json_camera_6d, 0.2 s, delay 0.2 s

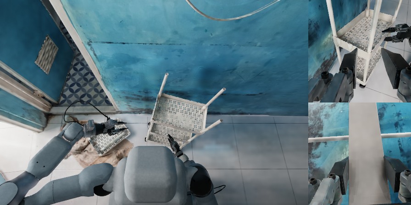R 105 246 1255, -50 -80 32, 10 -42 -90, 44. L -171 143 1053, 82 -3 57, 32 85 -42, 32. Camera 1574, 1 -37 -93
{"right": {"position": [0.105, 0.246, 1.255], "rotation": [-0.860, 0.418, -0.292, 0.100, -0.424, -0.900], "gripper": 0.044}, "left": {"position": [-0.171, 0.143, 1.053], "rotation": [0.465, -0.529, -0.710, 0.324, 0.848, -0.420], "gripper": 0.032}}

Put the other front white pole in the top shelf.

{"right": {"position": [0.105, 0.246, 1.255], "rotation": [-0.860, 0.418, -0.292, 0.099, -0.425, -0.900], "gripper": 0.000}, "left": {"position": [-0.125, 0.103, 0.963], "rotation": [0.314, -0.456, -0.833, 0.245, 0.886, -0.393], "gripper": 0.032}}
